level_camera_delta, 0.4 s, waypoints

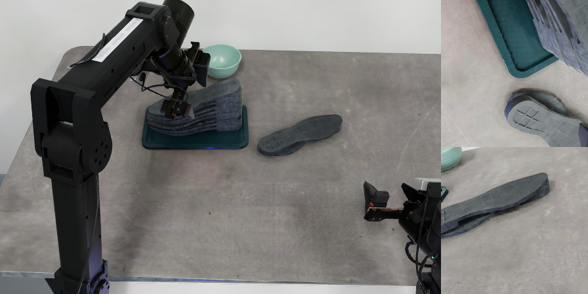R 328 705 547, -25 26 93, 94 29 17, 88. L -51 621 720, 29 91 28, 31 -37 87, 74. Camera 822, 0 73 68, 100 0 0

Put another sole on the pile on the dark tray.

R500500500500500500500 L518510489515554509499
